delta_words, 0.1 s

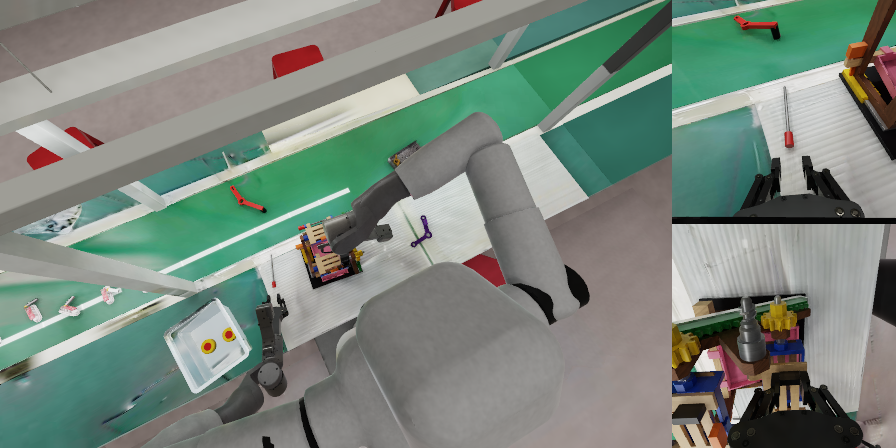R 21 881 161, 3 100 -9, 34 -10 -93, 22. L -198 977 49, -14 53 83, 99 0 17, 25. Camera 1014, 0 96 29, 100 0 0

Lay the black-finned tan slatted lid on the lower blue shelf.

R down 2 tipaway 0 close 22 L right 0
